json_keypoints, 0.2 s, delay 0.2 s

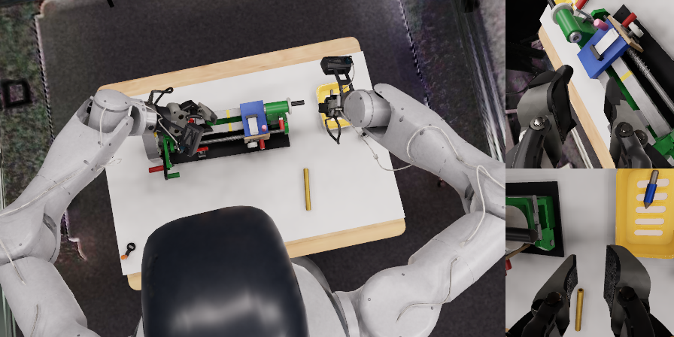R 453 -308 141, 34 23 -91, -4 -97 -26, 23. L 453 -7 213, -9 -84 -53, -63 46 -62, 24. Camera 155 -49 1361, 14 -3 -99, -20 -98 0
{"right": {"points": [413.0, -335.3, 251.1, 454.3, -287.1, 147.0, 452.5, -328.6, 136.0]}, "left": {"points": [464.0, 94.2, 276.5, 439.3, 3.3, 198.9, 467.5, -17.1, 226.5]}}

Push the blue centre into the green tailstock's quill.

{"right": {"points": [435.3, -350.9, 219.3, 471.4, -323.1, 106.3, 468.0, -365.0, 102.8]}, "left": {"points": [463.8, 94.3, 276.2, 439.1, 3.4, 198.6, 467.4, -17.0, 226.3]}}
